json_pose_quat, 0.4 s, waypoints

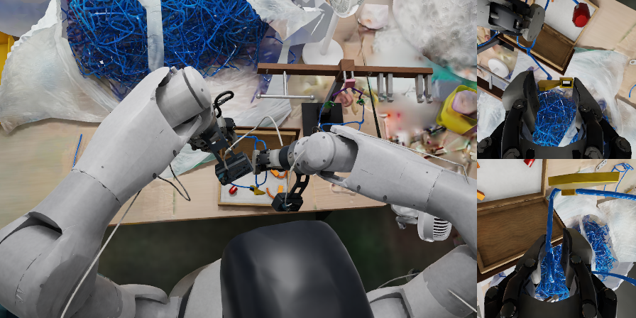R 366 10 220, 16 57 -81, -16 82 55, 17. L 366 96 344, 7 -27 -96, -44 86 -27, 42. Camera 45 54 1144, 34 0 -94, 2 -100 0
{"right": {"position": [0.366, 0.010, 0.220], "rotation": [0.099, -0.053, 0.949, 0.296], "gripper": 0.017}, "left": {"position": [0.366, 0.096, 0.344], "rotation": [0.002, -0.228, 0.963, -0.141], "gripper": 0.042}}

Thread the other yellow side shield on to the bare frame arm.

{"right": {"position": [0.366, 0.012, 0.220], "rotation": [0.099, -0.052, 0.949, 0.296], "gripper": 0.000}, "left": {"position": [0.367, 0.086, 0.366], "rotation": [0.025, -0.290, 0.943, -0.163], "gripper": 0.039}}
